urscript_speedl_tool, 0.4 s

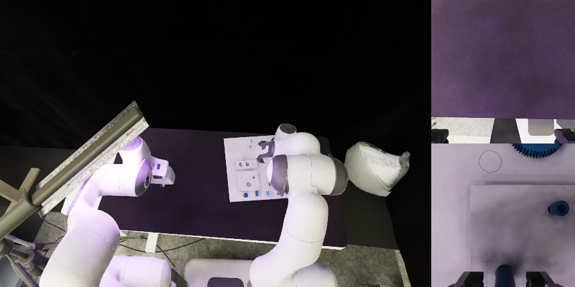R 290 1171 682, 0 100 1, 100 0 6, 33. L -277 911 435, -1 100 0, 100 1 -7, 78. Camera 1215, -2 83 56, 100 3 0

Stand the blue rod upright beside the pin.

speedl(in_tool([0.001, 0.000, -0.007, 0.00, 0.00, 0.00]), a=5) # right
rq_move(143) # right
speedl(in_tool([0.000, 0.000, 0.000, 0.00, 0.00, 0.00]), a=5) # left
rq_move(0) # left
